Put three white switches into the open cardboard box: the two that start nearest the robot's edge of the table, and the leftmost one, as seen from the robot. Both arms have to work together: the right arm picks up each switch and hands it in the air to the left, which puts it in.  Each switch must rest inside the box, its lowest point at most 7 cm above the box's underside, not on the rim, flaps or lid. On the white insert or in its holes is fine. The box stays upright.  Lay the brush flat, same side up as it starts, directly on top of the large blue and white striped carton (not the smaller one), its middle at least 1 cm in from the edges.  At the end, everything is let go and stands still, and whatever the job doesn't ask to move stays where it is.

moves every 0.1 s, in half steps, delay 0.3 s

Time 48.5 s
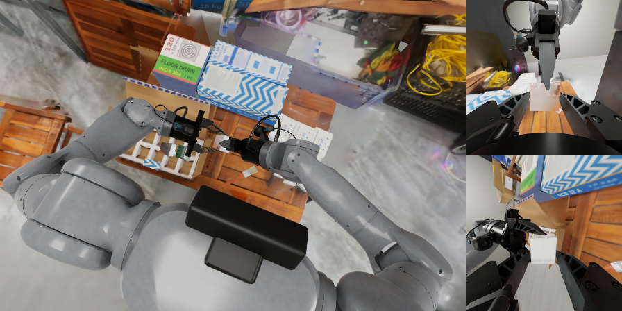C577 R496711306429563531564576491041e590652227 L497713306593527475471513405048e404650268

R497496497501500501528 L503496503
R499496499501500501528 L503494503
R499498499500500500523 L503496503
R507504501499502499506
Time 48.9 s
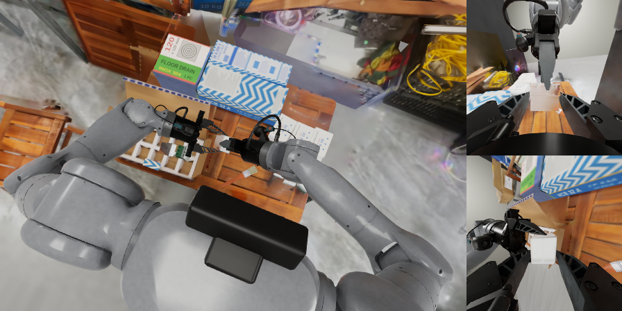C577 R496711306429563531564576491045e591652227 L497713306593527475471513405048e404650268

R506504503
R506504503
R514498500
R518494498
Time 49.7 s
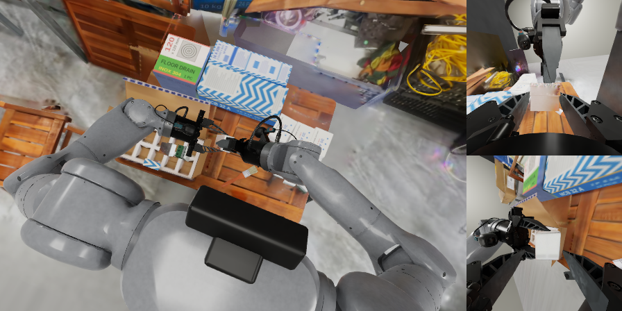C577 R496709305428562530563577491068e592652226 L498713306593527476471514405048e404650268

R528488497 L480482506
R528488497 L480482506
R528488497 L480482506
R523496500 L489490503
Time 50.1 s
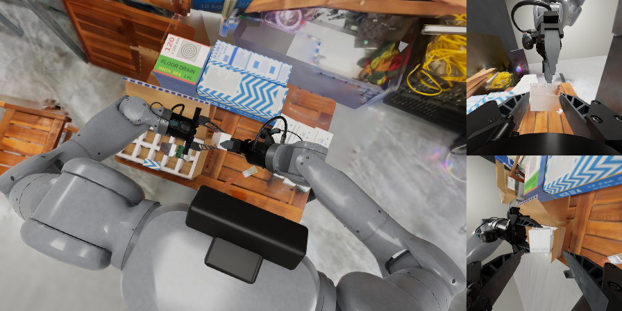C577 R500706303428562530563577491068e595649224 L494709308593526476472514405048e402648268

R514502503 L497498500
R509502503
R507502504
R507504504
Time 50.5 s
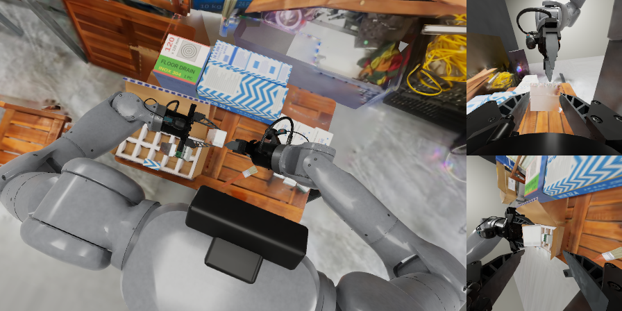C577 R502704302428562530563577491068e596647222 L492707309593527476472514405048e400646268

R507504504
R507504504
R507504504
R507504504
R507502504
R506502503
R504502501
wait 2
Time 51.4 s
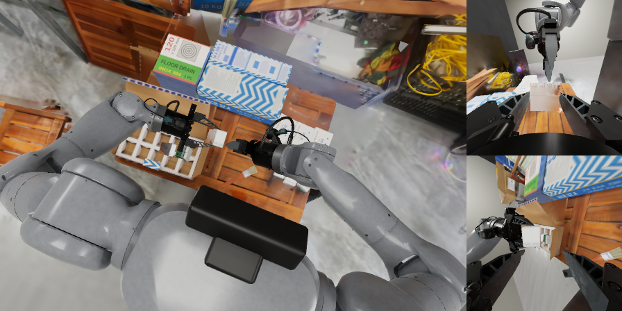C577 R503704302428563531563577491068e597647222 L492707309593526476472514405048e400645268

L468522502499498513490e489486500
L387576511501496542490e465456502
L291618522504492573490e446420507
L230618530509494589490e442398514
L239580530510500582490e457402522
L321536525508502555490e475432518
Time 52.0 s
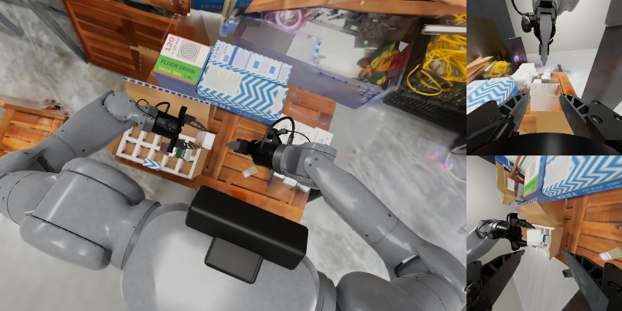C577 R503704302428563531564577491068e597647222 L470721311582552479471507404048e395638269

L424510510503500523490e490470507
L484502502
hold
hold
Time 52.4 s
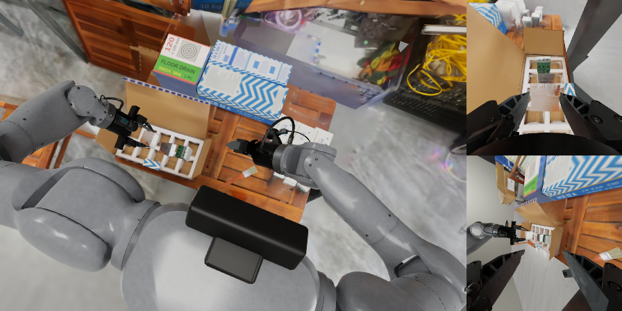C577 R503704302429563531564577491068e597647222 L433732315554582482469500405048e388624272

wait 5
L500512503
L499524501
L500528497
L501526499
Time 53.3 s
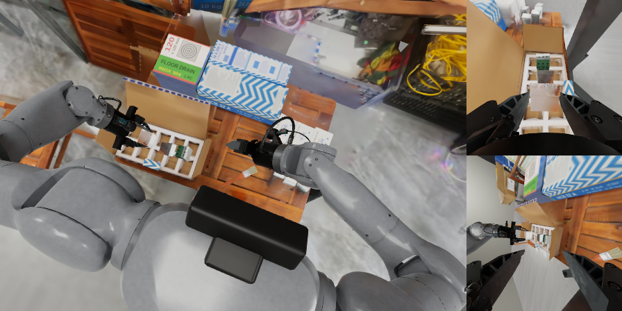C577 R503704302429563531564577491068e597647222 L433733315554582483470500405048e389625272

L503526500
L503528497
L503530497
L501526499
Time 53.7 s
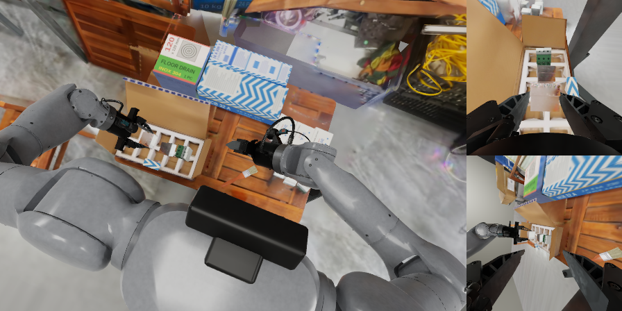C577 R503704302429563531564577491068e597647222 L433738315554582483470500405048e390630271

L501524499
L501524499
L501516499500502500520
L501508499500502500520
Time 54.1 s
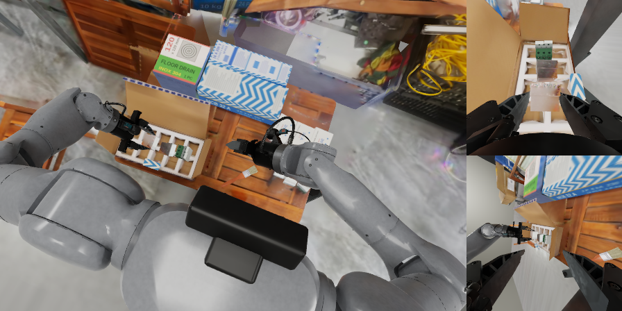C577 R503704302429563531564577491068e597647222 L433744315555582483470500405048e393635271

L500504497500502500516
L498502496
hold
hold
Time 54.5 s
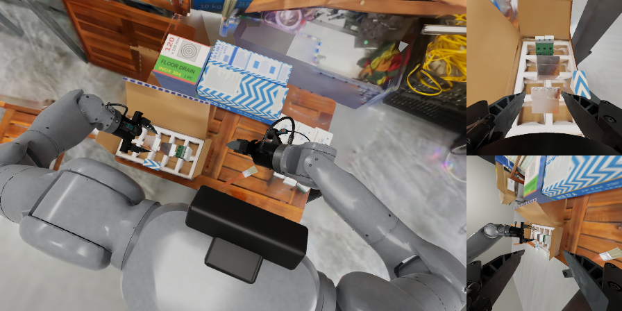C577 R503704302429563531564577491068e597647222 L433746315555582483470500405065e395638271

L500488497
L500476497
L499470499
L499472499
L499472499
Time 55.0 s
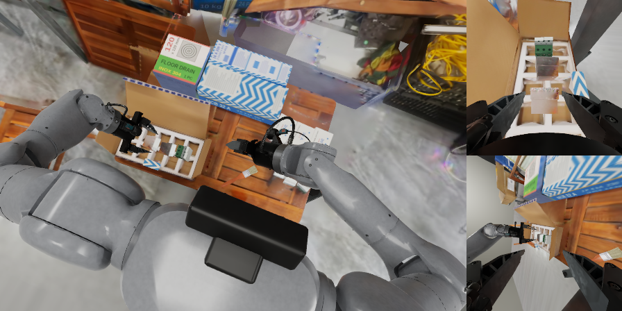C577 R503704302429563531564577491068e597647222 L433744315555582483470500405066e394636271

L500472497
L498470496
L498472496
L497472497
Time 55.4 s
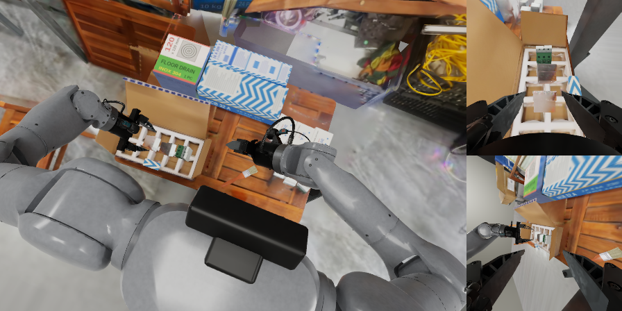C577 R503704302429563531564577491068e597647222 L433738315555582483470500405066e391630271

L499472499
L499470499
L500472497
L498484496
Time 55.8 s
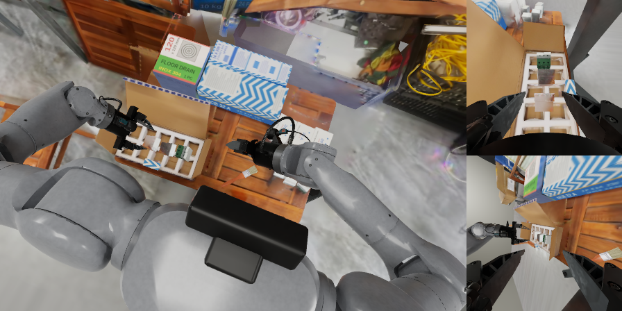C577 R503704302429563531564577491068e597647222 L433733315555582483470500405066e388625272

L498496496
hold
hold
hold
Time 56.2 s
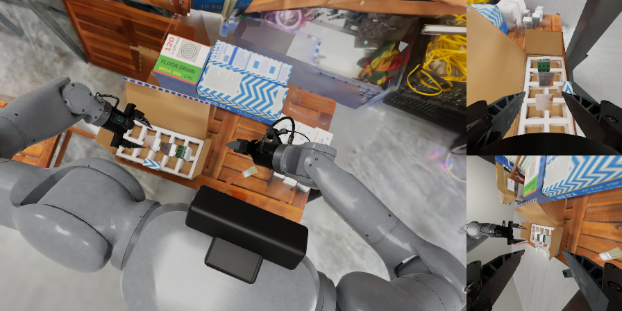C577 R503704302429563531564577491068e597647222 L433728315554582483469500405066e387619273

R500500503e500500503
R499502507504498498500e497502506
R495506514510496496500e496502510
R492508520513496495500e495504514
R491508524518496495500e495504517
R489510529522492494500e495504520
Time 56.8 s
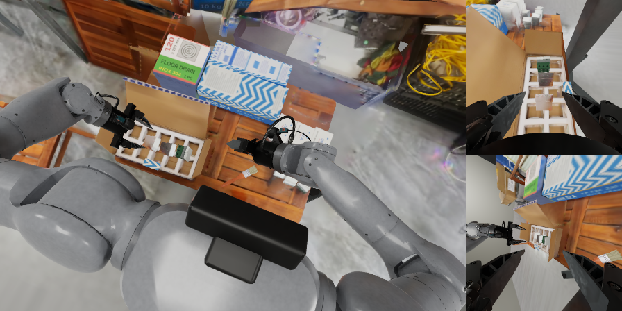C577 R503705304429563532565576494068e596647223 L433728315555582483469500405066e387619273

R486512529524488492500e492504526
R482510533528486491500e491504530
R475510529531484491500e489504531
R471510525534478491500e489502534
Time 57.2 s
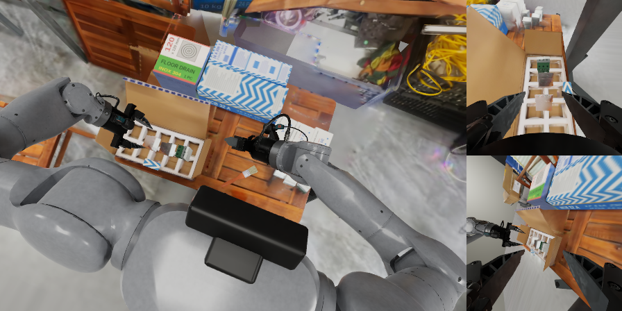C577 R502707310431561539569572510068e595648227 L433728315555582482469500405066e387619273

R469510518534472488500e488500536
R466512512535470487500e488500538
R460514504537464488500e487498540
R462520491536458485500e485498541
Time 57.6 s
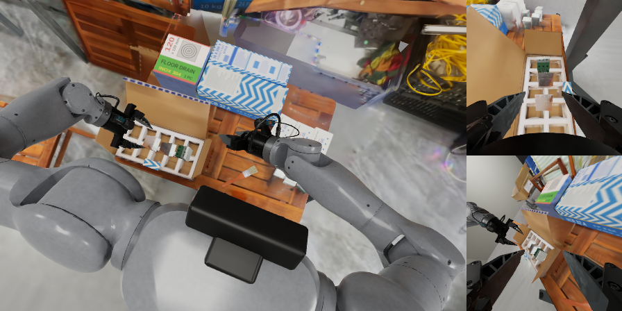C577 R497709315429556542570560538068e593648233 L433728315555582482469500405066e387619273

R466526484536454482500e485496541
R468532472532450481500e485494541
R477540464531448480500e483492541
R485546458528444477500e484490540
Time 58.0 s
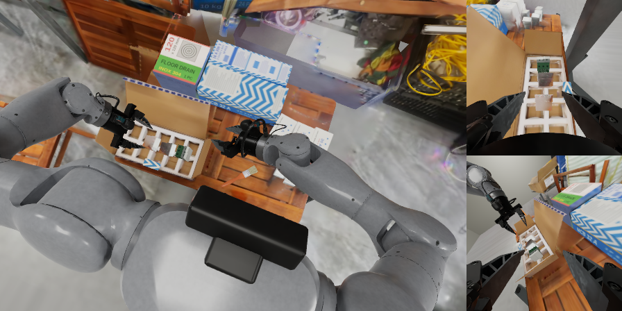C577 R491713314424553537561541568068e591648240 L433728315555582482469500405066e387619273

R499554452524444475500e484490540
R512556453522444474500e484488537
R529564453519444471500e484488537
R540562458516446471500e484488534
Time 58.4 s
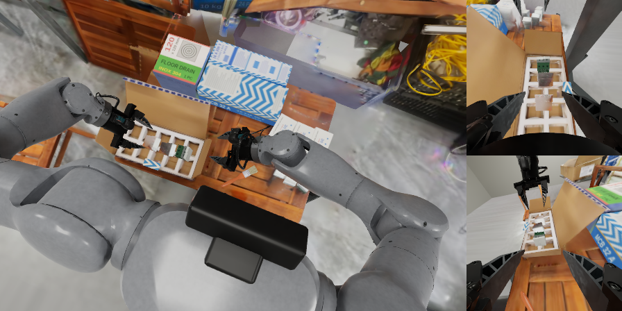C577 R488723304422561515527512596068e588646248 L433728315555582482469500405066e387619273

R552560464512448470500e484488531
R559554470509454470500e485488530
R562546479508458472500e488488527
R562538485508462474500e489488523
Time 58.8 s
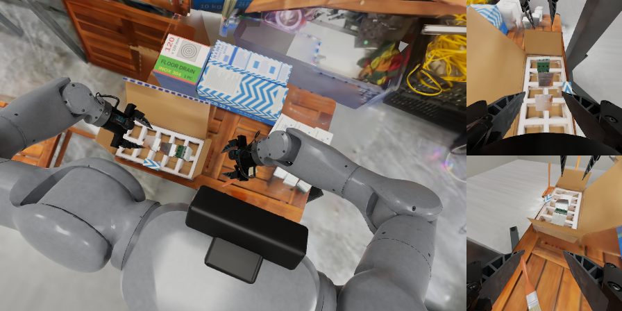C577 R497737294435576493487498599068e585644255 L433728315555582482469500405066e387619273

R556532493507470476500e491490519
R549524495504476482500e492492514
R535514498503482486500e495494511
R521508501503490491500e496496507
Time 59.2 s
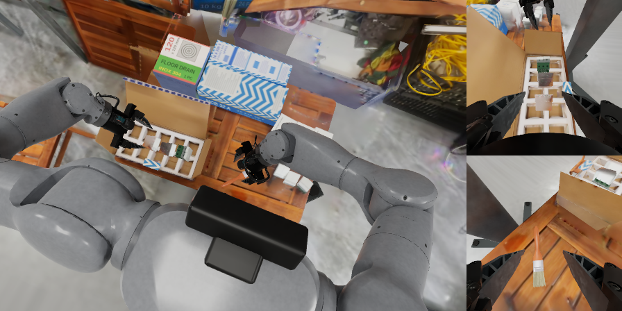C577 R510746290456588482460498592068e583641259 L433728315555582482469500405066e387619273

R504504501e497498503
hold
hold
hold
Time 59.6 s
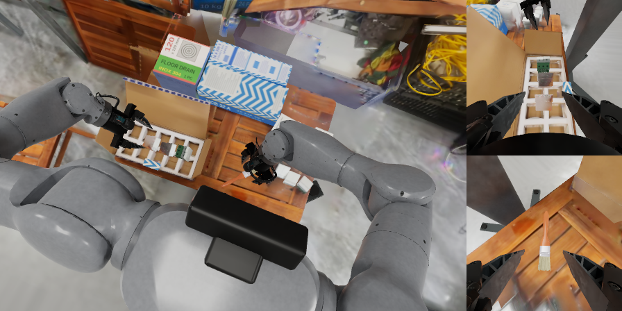C577 R515748290463591480453500588068e582641261 L433728315555582482469500405066e387619273

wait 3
R500508500500502500479
R499518501500502500479
R497522497497502500488
R497522497
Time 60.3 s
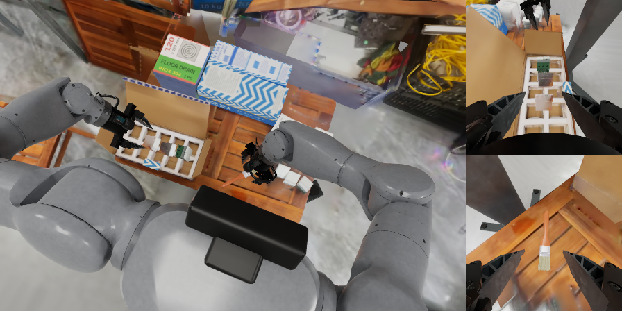C577 R515748291463591481453499588059e581641261 L433728315555582482469500405066e387619273

R497522497
R496524499
R496520499
R497516497
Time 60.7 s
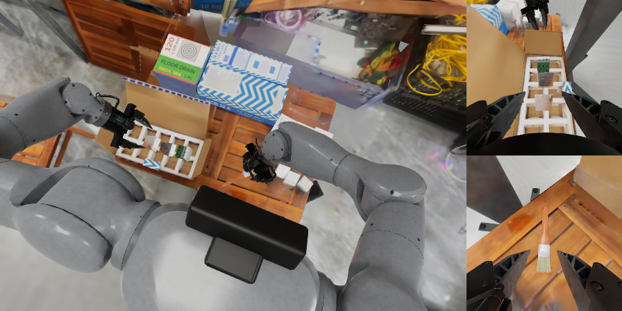C577 R515753291462591480454500589048e579643261 L433728315555582482469500405066e387619273

R497512497
R500508497
R499504499500502500460
R499504499500502500460
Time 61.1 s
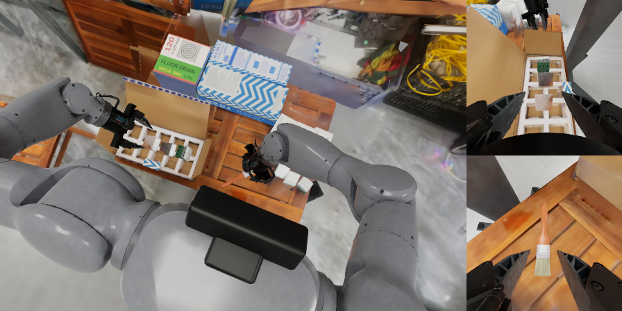C577 R515756291462591480454500589048e576645261 L433728315555582482469500405066e387619273

R500504497500500500468
R500502497500500500478
R500502497500500500478
R500502497500500500478
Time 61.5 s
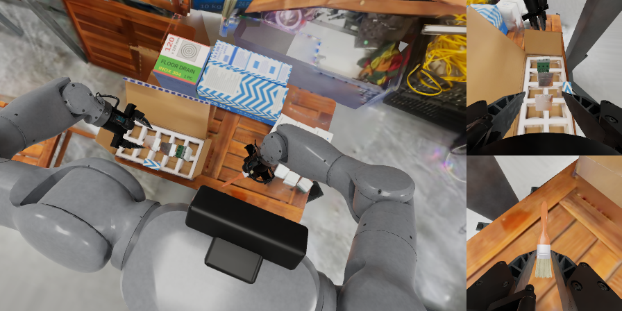C577 R515757291462591481454500589024e576645261 L433728315555582482469500405066e387619273

R500490497
R500480497
R503472500
R501470501
R501470501
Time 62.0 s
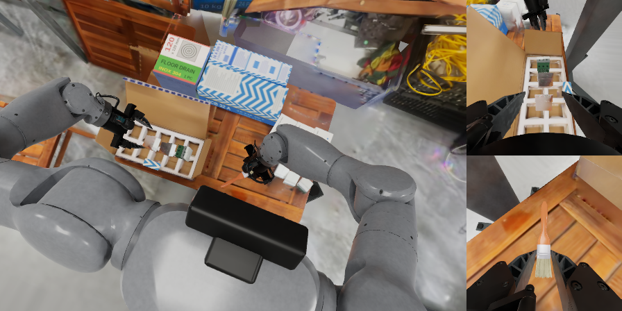C577 R514755290462591480454500589024e577644261 L433728315555582482469500405066e387619273

R501472501
R501482501
R501492501
hold
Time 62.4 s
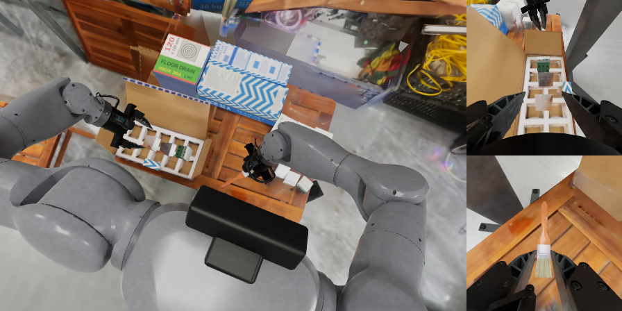C577 R514749290462591480454500589024e580642261 L433728315555582482469500405066e387619273

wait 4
R499496518501508499490e500498503
R503480566504528498490e500492508
R508456627508552497490e502482516
R524434672511572497490e502472521
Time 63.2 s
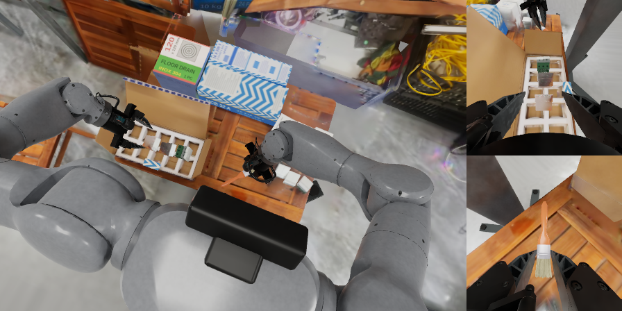C577 R515748291462591481456500590024e582640262 L433728315555582482469500405066e387619273

R537414687508582500490e503466523
R552400683506584500490e502464524
R554396660503578503490e503464523
R551402626497566506490e500468520
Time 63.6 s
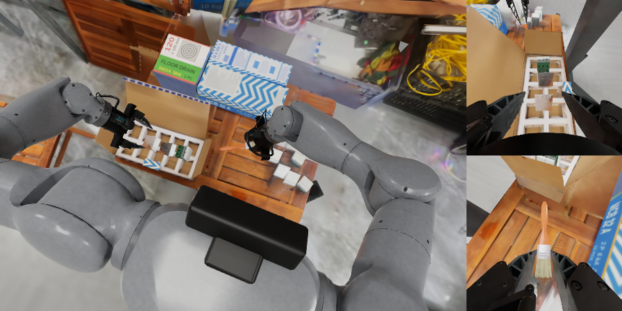C577 R519736322460592505505497600024e582636265 L433728315555582482469500405066e387619273

R543422588496550504490e500474514
R525450552499528504490e500484508
R506480520500510503490e500494503
R502498504
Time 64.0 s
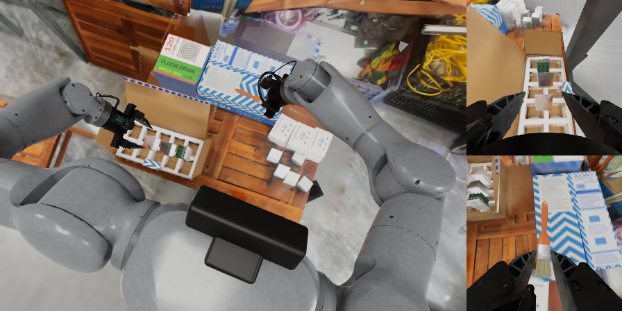C577 R530717349465591522553500585024e582630268 L433728315555582482469500405066e387619273

hold
hold
hold
R500512500
